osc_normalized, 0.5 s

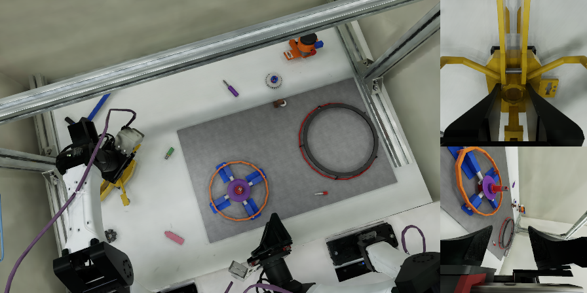R 147 -43 138, 95 10 -29, 30 -9 95, 86. L 417 342 54, 11 -13 -98, 79 61 1, 30. Camera 233 70 956, 18 -5 -98, -28 -96 0

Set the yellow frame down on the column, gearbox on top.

[0.155, 0.106, 0.061, 0.148, 0.019, 0.257, -1.00, -0.047, -0.179, 0.114, -0.233, 0.026, 0.282, 1.00]
